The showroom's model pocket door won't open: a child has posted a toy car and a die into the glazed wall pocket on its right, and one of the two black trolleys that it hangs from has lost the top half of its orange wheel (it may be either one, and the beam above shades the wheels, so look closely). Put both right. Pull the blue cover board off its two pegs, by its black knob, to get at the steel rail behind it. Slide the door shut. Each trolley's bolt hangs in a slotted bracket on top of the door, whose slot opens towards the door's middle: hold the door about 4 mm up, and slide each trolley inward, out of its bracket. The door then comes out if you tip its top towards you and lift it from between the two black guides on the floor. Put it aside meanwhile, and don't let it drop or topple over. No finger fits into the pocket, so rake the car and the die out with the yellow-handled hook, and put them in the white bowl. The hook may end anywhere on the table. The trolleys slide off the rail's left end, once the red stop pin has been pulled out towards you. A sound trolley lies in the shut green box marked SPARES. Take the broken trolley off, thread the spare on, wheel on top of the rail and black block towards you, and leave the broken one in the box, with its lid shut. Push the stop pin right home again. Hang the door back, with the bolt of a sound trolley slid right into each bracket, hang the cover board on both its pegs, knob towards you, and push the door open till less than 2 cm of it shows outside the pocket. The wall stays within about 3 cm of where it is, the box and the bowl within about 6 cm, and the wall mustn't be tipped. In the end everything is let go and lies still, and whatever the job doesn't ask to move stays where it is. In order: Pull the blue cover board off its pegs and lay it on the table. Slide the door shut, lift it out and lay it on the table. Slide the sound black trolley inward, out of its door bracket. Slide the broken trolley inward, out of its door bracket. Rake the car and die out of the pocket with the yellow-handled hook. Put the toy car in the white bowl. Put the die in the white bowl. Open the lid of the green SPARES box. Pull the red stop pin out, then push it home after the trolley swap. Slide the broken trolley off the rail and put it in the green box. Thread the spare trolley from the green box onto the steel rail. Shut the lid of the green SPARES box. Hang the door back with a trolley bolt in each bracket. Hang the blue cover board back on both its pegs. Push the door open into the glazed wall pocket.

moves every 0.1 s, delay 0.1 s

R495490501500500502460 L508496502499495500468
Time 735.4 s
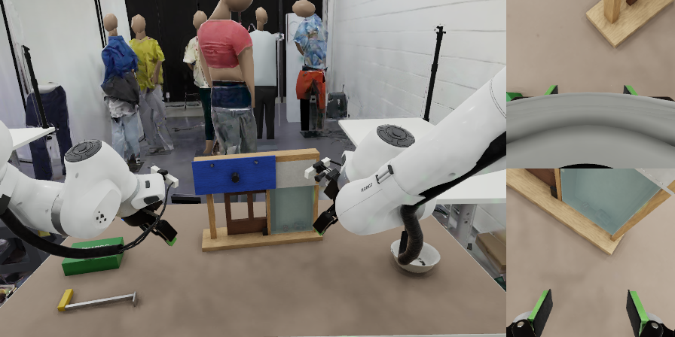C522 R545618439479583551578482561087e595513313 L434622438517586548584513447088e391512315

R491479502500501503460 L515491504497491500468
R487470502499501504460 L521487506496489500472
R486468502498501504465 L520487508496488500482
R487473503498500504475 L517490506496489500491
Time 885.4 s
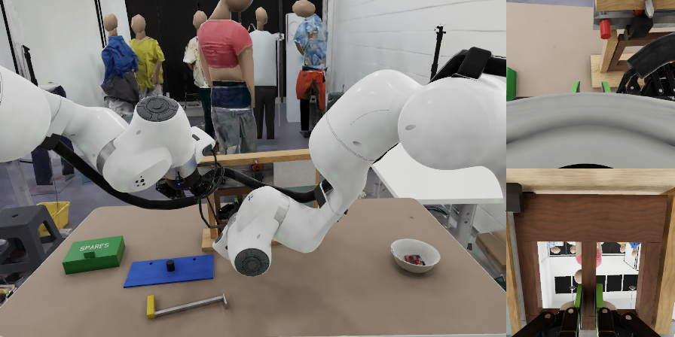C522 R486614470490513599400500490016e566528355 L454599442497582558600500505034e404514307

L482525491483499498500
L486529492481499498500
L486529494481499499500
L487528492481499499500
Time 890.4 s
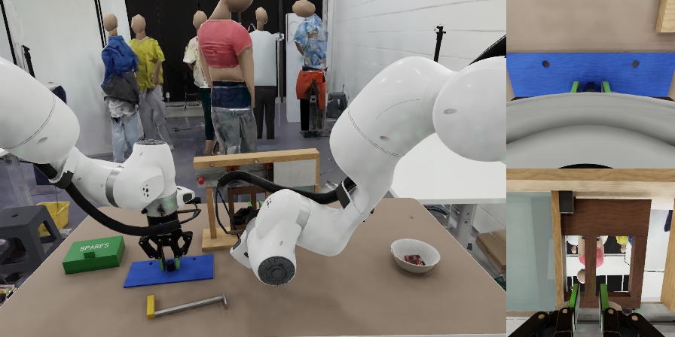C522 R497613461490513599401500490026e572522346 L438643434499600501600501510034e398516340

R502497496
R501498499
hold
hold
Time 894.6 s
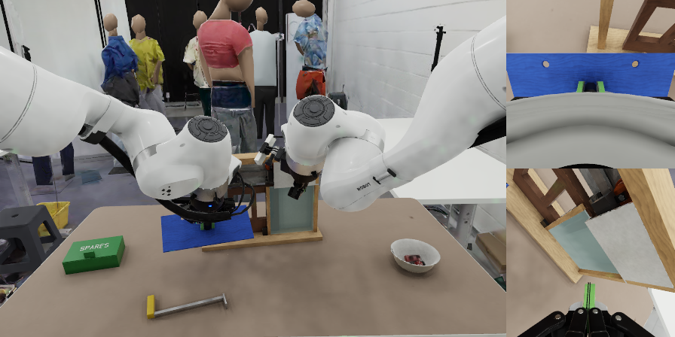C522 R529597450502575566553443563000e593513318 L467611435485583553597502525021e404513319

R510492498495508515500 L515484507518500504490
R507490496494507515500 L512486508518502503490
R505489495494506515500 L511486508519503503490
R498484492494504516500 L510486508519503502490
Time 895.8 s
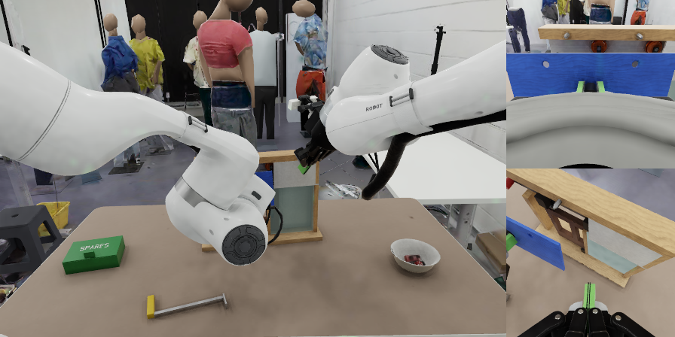C522 R528580443465579550582500557000e608514310 L482593443487518597599500513021e408514325

L510490506514503501490
L507493509510502500490
L505495512507502500490
L502497513
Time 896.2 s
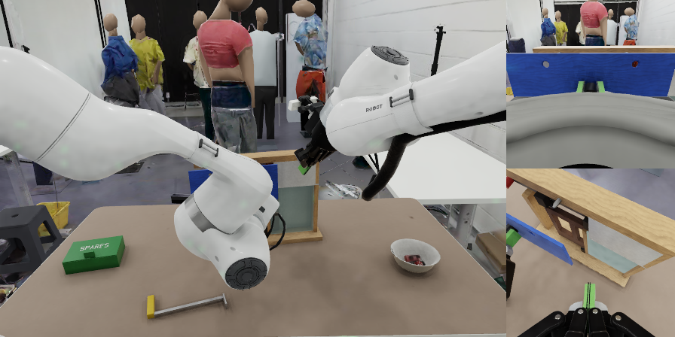C522 R528581443465579550582500557000e608514310 L484590446490501599599501510021e407516335

L501498512
L502498509
L502499508
L501499509
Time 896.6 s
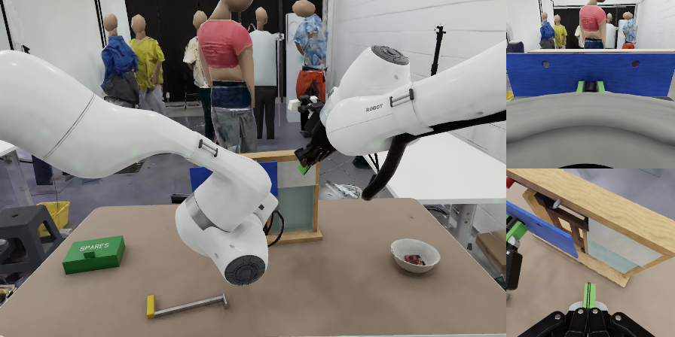C522 R528580443465579550582500557000e608514310 L484589450490499600600500510021e407517339

L501499509
L502499508
L502500508
L502500505
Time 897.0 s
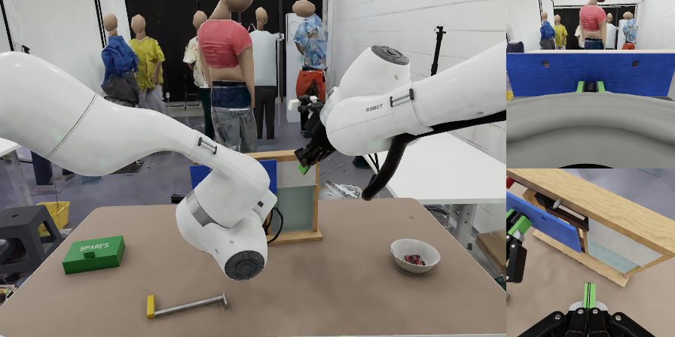C522 R528580443465579550582500557000e608514310 L484589452490499600600500510021e406517341

L501499503
L501498501
L502498501
L502499501
L501499501
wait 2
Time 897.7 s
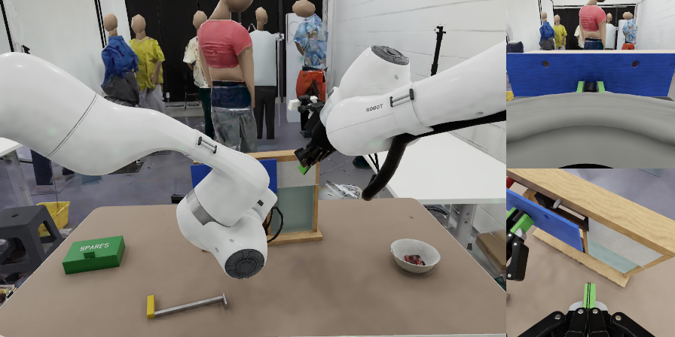C522 R528580443465579550582500557000e608514310 L484589453491499600600500509021e406517342

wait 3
L500500504
L500500508
L500500510
L500500509
L500499507
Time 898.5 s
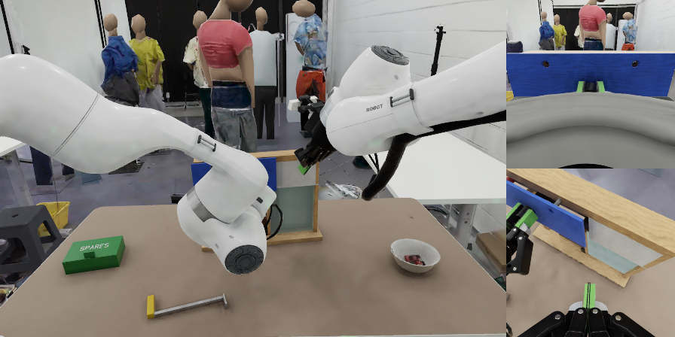C522 R528580443465579550582500557000e608514310 L484589457491499600600500509021e406518345

L500499507
L500500507
L500500507
L500500505
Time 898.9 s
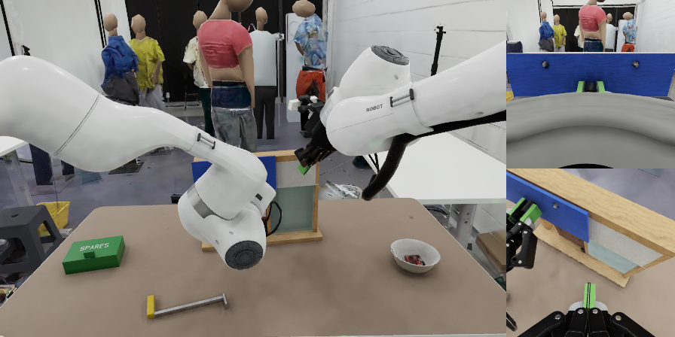C522 R528580443465579550582500557000e608514310 L484589459491499600600500509021e405519347

L500500504
hold
hold
hold
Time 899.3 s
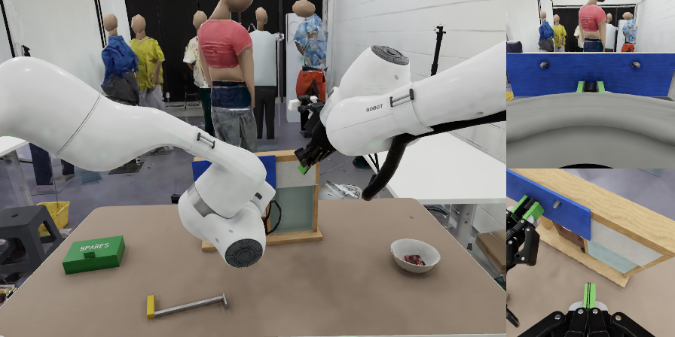C522 R528580443465579550582500557000e608514310 L484589461491499600600500509021e405519348

hold
L500500501500500501540
R500499500 L500500501500500500540
L500500501500500500540
L500501499500500500540
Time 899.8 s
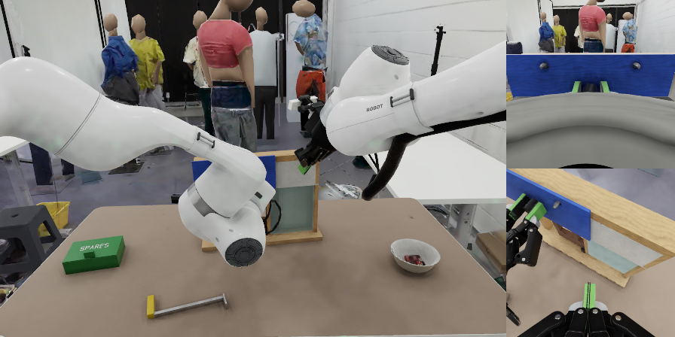C522 R528580443464579550582500557000e608514310 L484589461491499600600500509035e405519348

R497506502500504499500 L501501486500500500540
R495512504500509498500 L501500475500500500540
R492521509502515497500 L497499465500499500531
R491524511502518497500 L493498465500499500522
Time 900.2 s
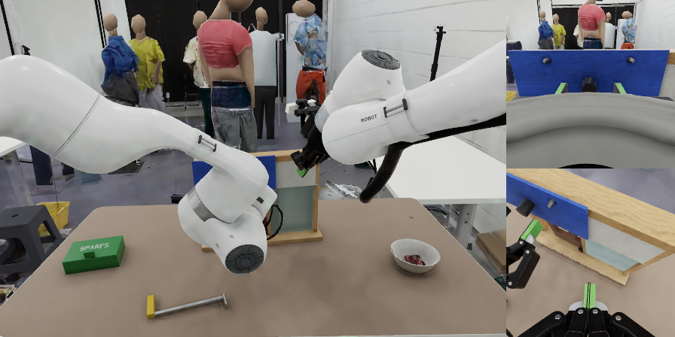C522 R526583444470579553587499550000e604514311 L484589455491499600600501509071e406518343

R491525511503519497500 L482501474498498499513
R490522511503519497500 L472500481497498499500
R485521511506516498500 L466499487496498499500
R478521511508513499500 L467500488496498499500
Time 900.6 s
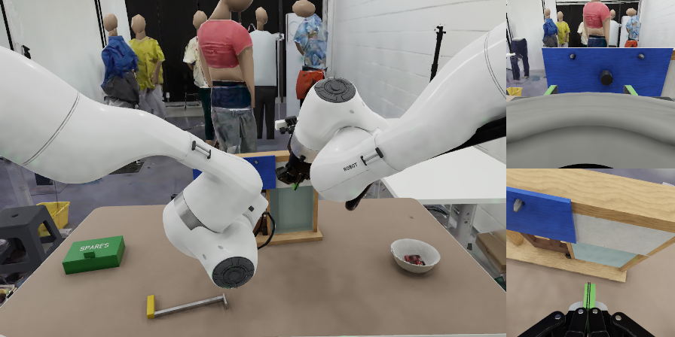C522 R522594448488578562597495525000e593513316 L477589445489502599599500511088e408514325

R472518509510508501500 L467500489496497499500
R470515508512505502500 L466501489496497499500
R469513507513503503500 L466500488496498499500
R469514507513502503500 L467500488497498500500
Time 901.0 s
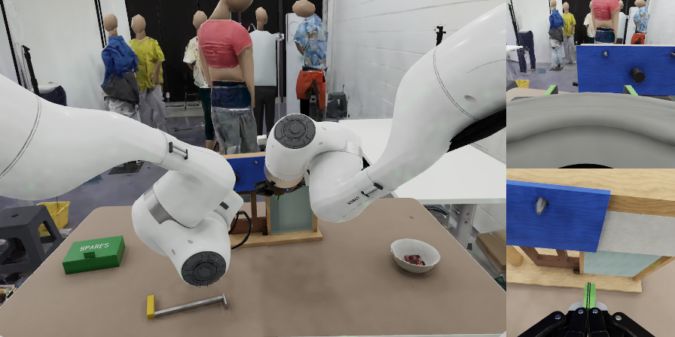C522 R511601450494568573599494514000e586514325 L463589440485508599599500515088e408515305

R468513507513502504500 L467500489497498500500
R468512507513502504500 L467501489496497499500
R467513506513502503500 L467500488496497499500
R467513506513502503500 L468499488496498499500
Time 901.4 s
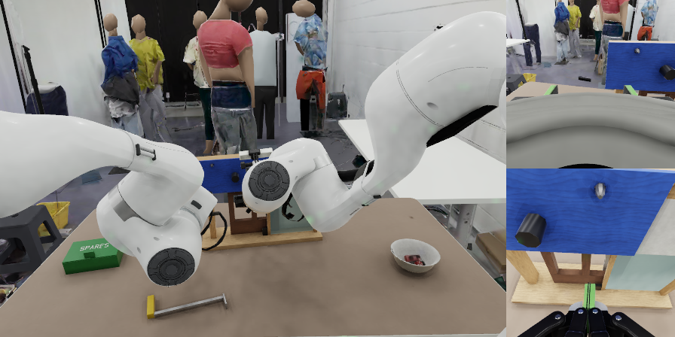C522 R498607452493553585599496510000e581517335 L449589436482512598598500518088e406518291

R468514506512502503500 L471501490497498499500
R468513506512502503500 L474500491497498500500
R468512507512502503500 L481501493
R468513508512502503500 L483500493498499499500
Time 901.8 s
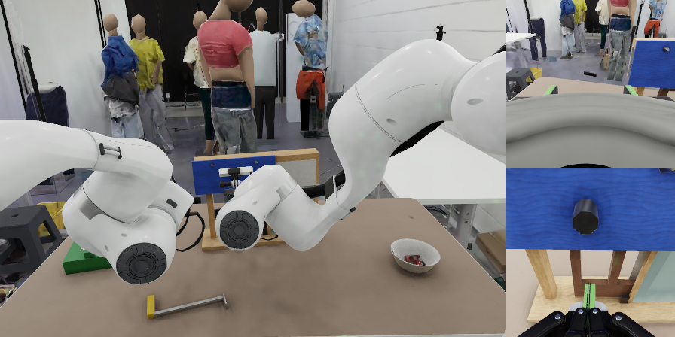C522 R484612454494536593600499507000e574522347 L438589432479517596598500521088e403521282

R474509517508501502500 L486500495
R478504525504501501500 L488500496498499500500
R486499529 L491500496
R490500524 L491500496
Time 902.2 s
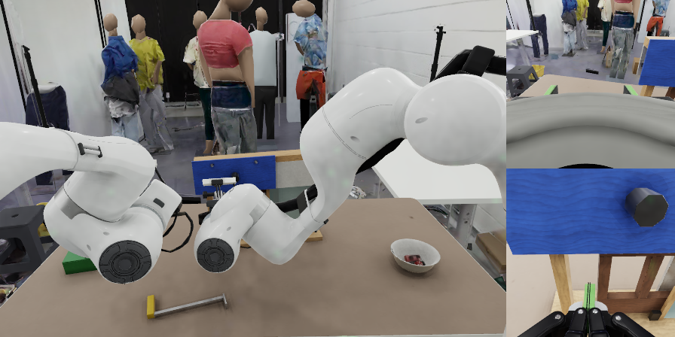C522 R474615461494526596600500506000e566530357 L433589431479519596598500522088e401523278

R495502520 L492500497499499500500
R497501521 L492501497
R505501514 L493500497
R511501507 L493500497
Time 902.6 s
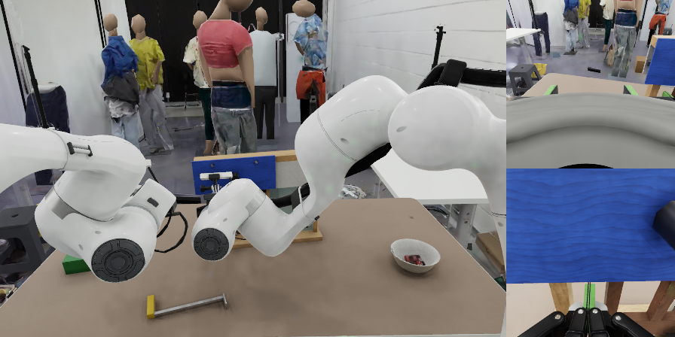C522 R472615469495526596600500505000e565533362 L430589430478520595597501523088e401524276

R519500502 L496500498
R522500501 L498501499
R523500502
R522501502
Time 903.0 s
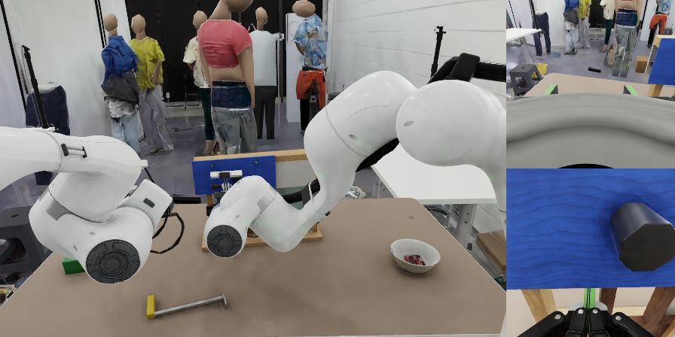C522 R480615471495526596600500505000e568531360 L429589429478520595597501523088e400525274

R522500502
R523500501
R522500501
R522500501
